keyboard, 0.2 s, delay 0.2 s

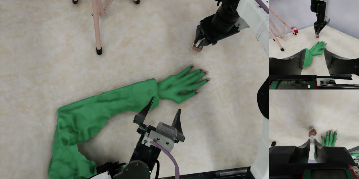R 216 704 327, 0 100 1, 40 0 -91, 15. L 83 618 104, 41 -5 91, 91 2 -41, 71. Camera 767, 1 97 24, 100 -1 0

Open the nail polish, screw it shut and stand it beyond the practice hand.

R> d1 r3 s1 x15
